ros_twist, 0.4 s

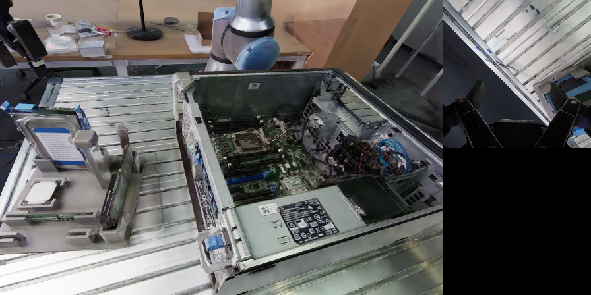R 502 184 159, -5 0 -100, -78 63 4, 88. Camera 267 689 418, -28 -63 -72, -95 28 12

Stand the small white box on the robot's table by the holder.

twist: {linear: {x: 0.098, y: -0.266, z: -0.061}, angular: {x: -0.01, y: -0.01, z: -0.36}}
gripper: {position: 0.088}
